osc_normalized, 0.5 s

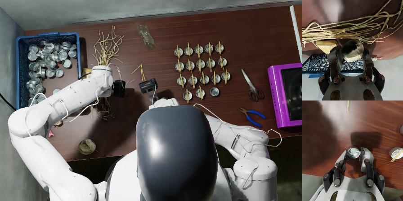R 316 -19 16, 25 6 -97, 26 -96 1, 38. L 397 252 38, 5 29 -96, -99 17 0, 58. Camera 75 36 1562, 17 -2 -99, -11 -99 0

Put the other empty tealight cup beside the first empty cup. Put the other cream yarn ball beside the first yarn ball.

[-0.025, -0.003, 0.188, 0.001, 0.005, -0.002, 0.51, -0.033, -0.126, 0.246, -0.004, -0.003, 0.007, 0.22]
